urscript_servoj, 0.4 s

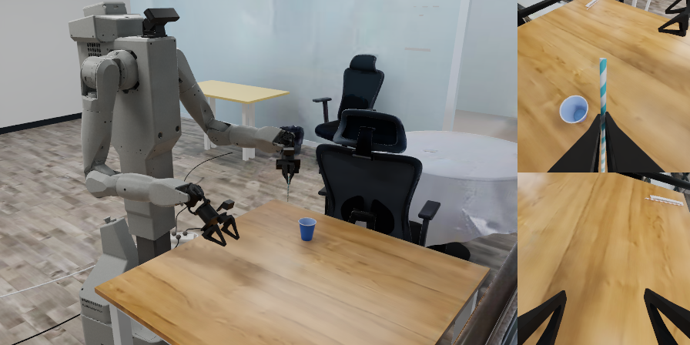R joints 5 -9 -1 98 0 -41 -1, 606 -299 148, 80 -10 -60, -1 -99 16, 89. L joints 17 25 -19 -86 -1 26 57, 648 113 232, 36 -74 -57, -90 -43 -1, 5. Torso joints -170. Base. Camera 1350 -1534 922, -43 84 -34, 89 45 0
servoj([0.0832, -0.1554, -0.0109, 1.7126, 0.0019, -0.7097, -0.0096]) # right
rq_move(3) # right
servoj([0.3042, 0.4286, -0.3231, -1.5041, -0.0257, 0.4604, 1.0003]) # left
rq_move(240) # left
set_torso([-0.170])
set_base([0.000, 0.000, 0.0000])

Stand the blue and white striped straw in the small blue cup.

servoj([0.3566, 0.3311, -0.2779, -1.3947, -0.0143, 0.4288, 0.8787]) # left
rq_move(245) # left
set_base([0.000, 0.000, 0.0006])
